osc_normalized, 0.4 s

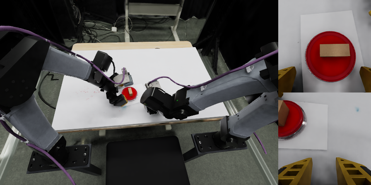R 204 -55 29, 66 16 -74, 28 -96 4, 31. L 264 69 23, 6 -62 -78, -99 -14 3, 93. Camera -110 62 583, 55 -10 -83, -11 -99 5

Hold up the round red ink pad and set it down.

[0.000, -0.006, -0.001, -0.007, 0.001, -0.001, 0.35, -0.003, 0.002, -0.002, 0.005, 0.002, -0.001, -1.00]
